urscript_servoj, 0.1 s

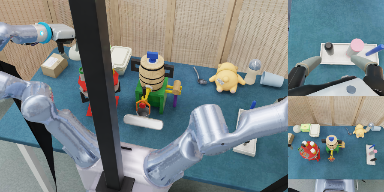R joints 27 -47 -11 -66 -99 61 76, 369 -483 210, 3 61 -79, 100 -7 -1, 50, tips 3 64 133, 5 135 140, -7 87 84, -25 86 81, -44 91 80. L joints 39 -26 -115 -121 8 -13 55, 344 308 374, -3 -18 -98, 96 -30 3, 45, tips 0 60 137, 1 127 145, 11 83 87, 29 84 82, 48 90 80. Camera -438 -171 1050, 67 17 -72, 24 -97 0
servoj([0.4683, -0.8262, -0.1930, -1.1563, -1.7326, 1.0715, 1.3239]) # right
rq_move(126) # right
set_thumb([0.003, 0.064, 0.133]) # right
set_index([0.005, 0.135, 0.140]) # right
set_middle([-0.007, 0.087, 0.084]) # right
set_ring([-0.025, 0.086, 0.081]) # right
set_little([-0.044, 0.091, 0.080]) # right
servoj([0.6755, -0.4463, -2.0073, -2.1118, 0.1475, -0.2245, 0.9616]) # left
rq_move(137) # left
set_thumb([0.000, 0.060, 0.137]) # left
set_index([0.001, 0.127, 0.145]) # left
set_middle([0.011, 0.083, 0.087]) # left
set_ring([0.029, 0.084, 0.082]) # left
set_little([0.048, 0.090, 0.080]) # left

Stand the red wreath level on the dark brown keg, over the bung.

halt
